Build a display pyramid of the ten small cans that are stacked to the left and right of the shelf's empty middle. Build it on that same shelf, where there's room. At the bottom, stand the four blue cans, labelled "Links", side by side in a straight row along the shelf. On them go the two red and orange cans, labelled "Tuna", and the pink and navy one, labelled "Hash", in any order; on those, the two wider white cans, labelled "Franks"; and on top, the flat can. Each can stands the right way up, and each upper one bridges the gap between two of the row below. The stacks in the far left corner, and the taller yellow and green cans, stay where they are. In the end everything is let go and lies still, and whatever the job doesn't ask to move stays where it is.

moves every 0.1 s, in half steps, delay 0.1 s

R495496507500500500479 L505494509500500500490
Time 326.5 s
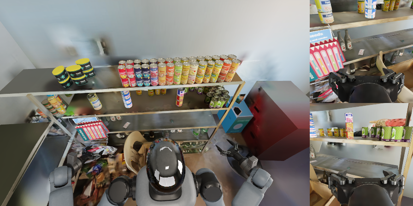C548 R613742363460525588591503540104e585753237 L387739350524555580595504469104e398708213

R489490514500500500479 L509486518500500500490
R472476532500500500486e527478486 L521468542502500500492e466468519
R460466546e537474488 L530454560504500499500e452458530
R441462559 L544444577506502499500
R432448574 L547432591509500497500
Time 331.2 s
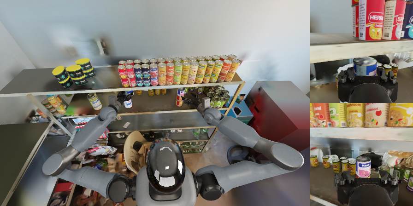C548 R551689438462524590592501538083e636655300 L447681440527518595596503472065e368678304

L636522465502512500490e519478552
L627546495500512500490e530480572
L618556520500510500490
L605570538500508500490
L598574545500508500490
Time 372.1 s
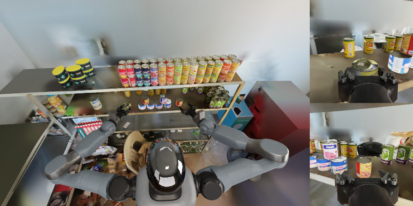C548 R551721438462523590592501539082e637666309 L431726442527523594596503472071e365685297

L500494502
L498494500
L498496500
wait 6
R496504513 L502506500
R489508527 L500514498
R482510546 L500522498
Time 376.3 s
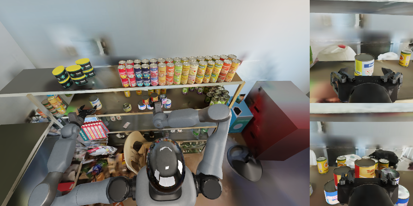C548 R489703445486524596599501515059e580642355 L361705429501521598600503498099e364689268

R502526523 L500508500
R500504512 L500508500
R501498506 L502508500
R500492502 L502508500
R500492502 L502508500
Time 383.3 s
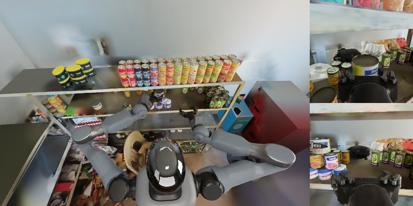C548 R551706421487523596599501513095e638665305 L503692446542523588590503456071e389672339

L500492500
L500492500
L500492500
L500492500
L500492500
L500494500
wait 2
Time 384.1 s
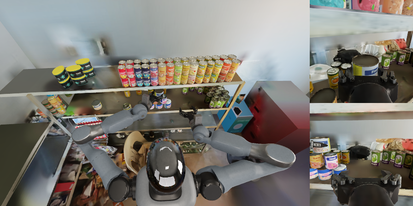C548 R551706421487523596599501513095e638665305 L503691446543522588590503456071e389672339

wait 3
L500508500
L500516500
L500524500
L498526500
L498518500
L500514500
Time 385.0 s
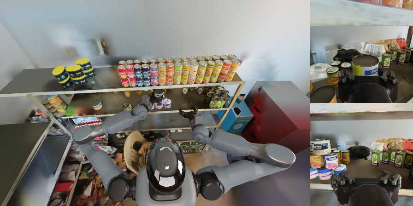C548 R551706421487523596599501513095e638665305 L503694446543522588590503456071e389673339

L500508500500500500514
L500506500498500502514
L500508498498500502511
L500508500
L495508491
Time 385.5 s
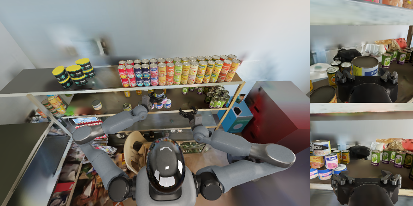C548 R551706421487523596599501513095e638665305 L503694446542522588590503456083e389673339

L491506480
L476502461498500500515
L466502448498500502515
L436512448498500502510
L415522453498498502500
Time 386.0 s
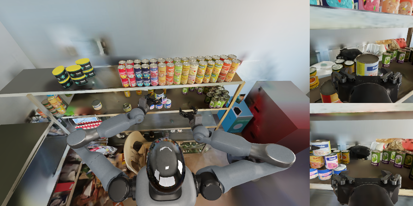C548 R551706421487523596599501513095e638665305 L496692438542521588590503457097e383674331

L390532469496494501500
L390534477498494502500
L378536489498490502500
L382540490496490499500
L379538493496488499500
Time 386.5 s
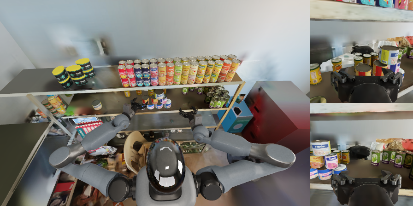C548 R551706421487523596599501513095e638665305 L466697433535521591593504463098e369679308

L379540495496486501500
L377540497496486501500
L375540497496484499500
L373540496496484499500
L377540495496484499500
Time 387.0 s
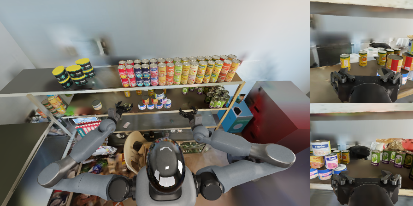C548 R551706421487523596599501513095e638665305 L435703432523521595597504475098e364684288

L373540496498484500500
L375540495498484500500
L371542492496484499500
L375540493496486499500
L371540494496486499500
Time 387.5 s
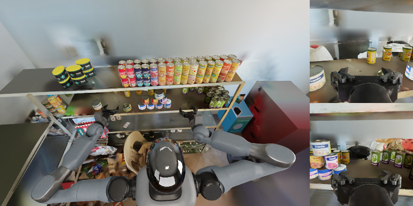C548 R551706421487523596599501513095e638665305 L403710431510521597599504489098e364687275

L371540492496488499500
L371540492498490500500
L371542492498492500500
L390538493496494499500
L406532494496494499500
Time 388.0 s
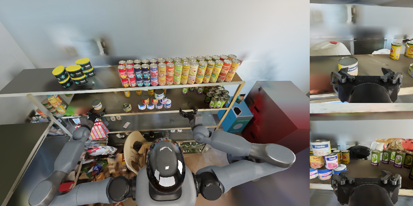C548 R551706421487523596599501513095e638665305 L373717430503521598600504496098e364688269

L440524496
L460522495
L484516497
L494514497
L502512498
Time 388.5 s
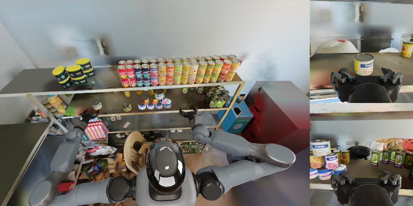C548 R551706421487523596599501513095e638665305 L361719429501521598600504498098e364688269

L502512498
L502512498
L502512498
L502510498
L502506500
L502504500
hold
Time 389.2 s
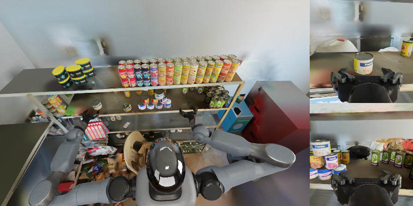C548 R551706421487523596599501513095e638665305 L361720429501522598600504498098e364688270

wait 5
L500504514
L499508530
L499512551
L495516562
L496516558
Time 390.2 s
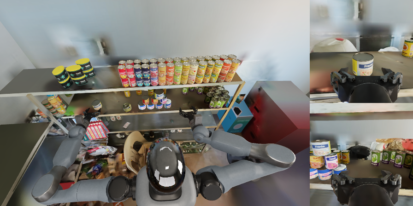C548 R551706421487523596599501513095e638665305 L362723437502522597600503497098e364687276

L491514549
L493510531
L495504517
L494500509
L497498506
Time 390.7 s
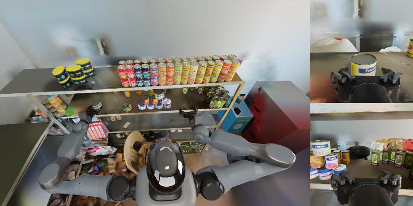C548 R551706421487523596599501513095e638665305 L362726446502523597600503498098e364686287

L498498502500500500461
L498498500500500500461
L500498500500500500472
L500498500502500500490
L508490501502500500490
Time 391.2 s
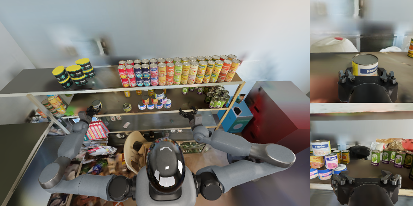C548 R551706421487523596599501513095e638665305 L362726446501523597600503498070e364686287

L514482500500500500490
L542470501
L565458501502504500490
L601446503504510499490
L613442501504512499490
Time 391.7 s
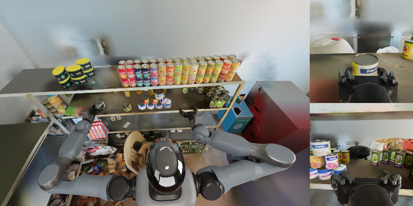C548 R551706421487523596599501513095e638665305 L371722446502524597600503497070e364685287

L626438501504518501490
L628436502504520501490
L628434502504522501490
L626434501504524499490
L624434501504524499490
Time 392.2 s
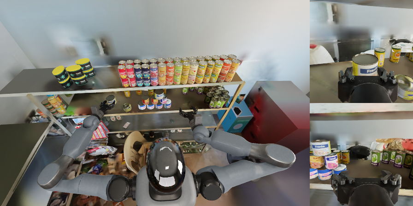C548 R551706421487523596599501513095e638665305 L401710446518524595598503481070e364684289

L624436499502526500490
L626438499502528500490
L622438501504526499490
L622446499504524499490
L626450497504524501490
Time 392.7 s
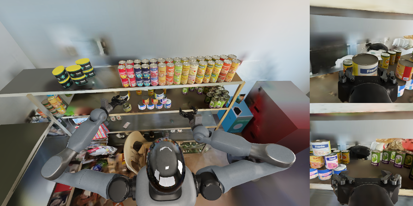C548 R551706421487523596599501513095e638665305 L432698445539524589591503459070e366681299

L628456498502522500490
L628460498502520498490
L626472499504516499490
L622482499504512501490
L606492498502510500490
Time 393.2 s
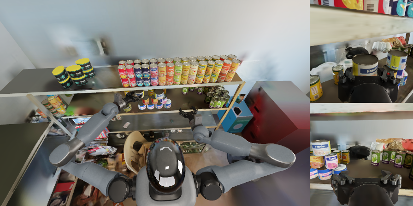C548 R551706421487523596599501513095e638665305 L465691445554523581583503444070e371676313

L588496497502506498490
L555496501
L537496498
L514490500
L506488499
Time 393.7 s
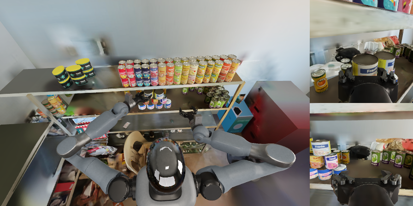C548 R551706421487523596599501513095e638665305 L481693444557524579581503441070e376675322

L502488500
L502488502
L502488502
L502486500
L500486502
L500486502
L500486502
L500488502
L500486502
L500490500
L500490500
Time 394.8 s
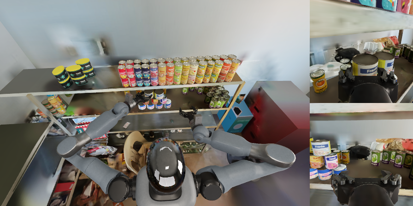C548 R551706421487523596599501513095e638665305 L481692444557523579581503441070e376675322

L500490500
L500490500
L500490500
L500494500
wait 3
L502508498
L505516497
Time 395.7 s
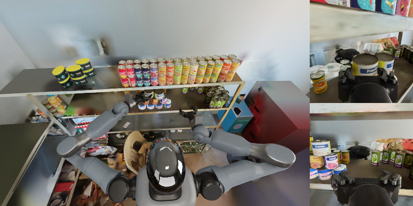C548 R551706421487523596599501513095e638665305 L481691444557522579581503441070e376675322

L505524495
L503524496
L500518498
L500514500
L500508500498500500514
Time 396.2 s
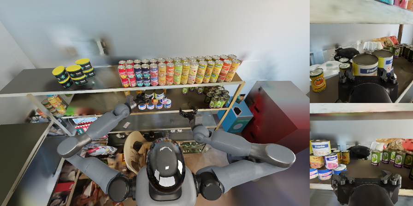C548 R551706421487523596599501513095e638665305 L482695444557522579581503441070e376676322

L500506500498500500514
L500506500500500502511
L498508500
L493506491
L487506483
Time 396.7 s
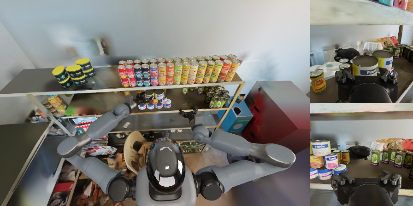C548 R551706421487523596599501513095e638665305 L482694443557521579581504441083e375676321

L473506469
L464506459
L446528462498496500516
L432550468498492500516
L414574471496484501511
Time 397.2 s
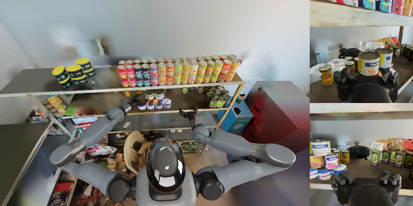C548 R551706421487523596599501513095e638665305 L471695436555520581583504444092e370678310

L403576471496478501500
L400578469496476501500
L400576467496474499500
L402576467496476499500
L406576470496480501500
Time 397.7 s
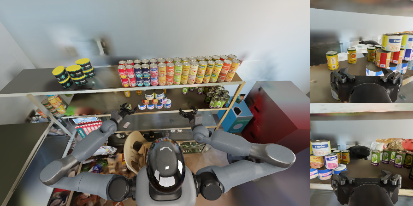C548 R551706421487523596599501513095e638665305 L444711430535521591593503463099e364684291

L419566476496486501500
L433556478496492499500
L456540486
L469532493
L489520496
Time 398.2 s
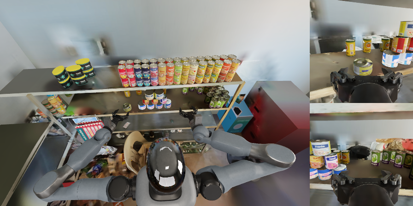C548 R551706421487523596599501513095e638665305 L427722425527521594596503472099e364687278

L494516497
L501512496
L501512496
L500512498
L503512496
L503512496
L502512498
L500512498
L500512498
L502512498
L503512496
L503512496
L500512498
L500512498
L500512498
L500512498
L500512498
L500512498
L502508498
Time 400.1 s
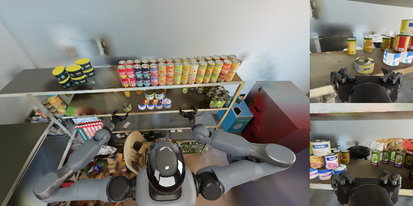C548 R551706421487523596599501513095e638665305 L426723425527522594596503472099e364687278

L502506498
L502504498
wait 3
L506506513
L509510528
L512514549
L512518561
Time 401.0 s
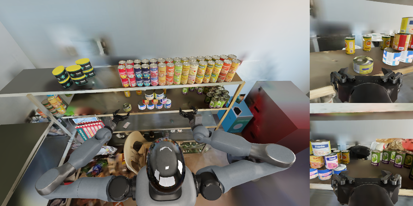C548 R551706421487523596599501513095e638665305 L428725429527523593596503471099e364686283

L511516557
L506514550
L500510535
L499506520
L496502510
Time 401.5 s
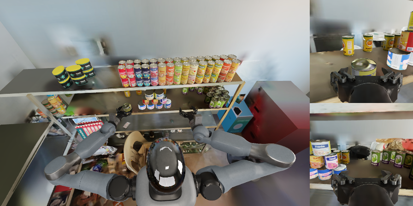C548 R551706421487523596599501513095e638665305 L432728440527523594596503471099e365686296

L499500504
L495500503500498500460
L498500502500498500460
L498500500500500500471
L500500500500500500489
